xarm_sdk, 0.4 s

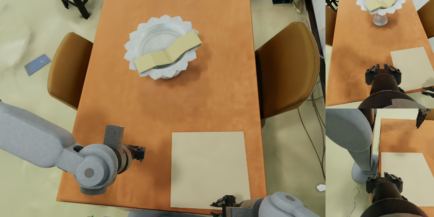R 117 -207 33, -2 50 -87, 100 5 0, 19. L 295 39 119, 33 -5 -94, -10 -99 1, 20. Camera 159 -186 849, 36 20 -91, 8 -98 -18
right.set_servo_cartesian([116.9, -207.2, 32.7, 180.0, -29.8, 92.6])
right.set_gripper_position(157)
left.set_servo_cartesian([295.5, 38.9, 118.9, 179.1, -19.6, -5.6])
left.set_gripper_position(171)

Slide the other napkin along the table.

right.set_servo_cartesian([116.6, -207.1, 32.7, 179.9, -29.8, 92.7])
right.set_gripper_position(170)
left.set_servo_cartesian([289.7, 47.3, 92.9, 179.9, -18.7, -1.6])
left.set_gripper_position(166)
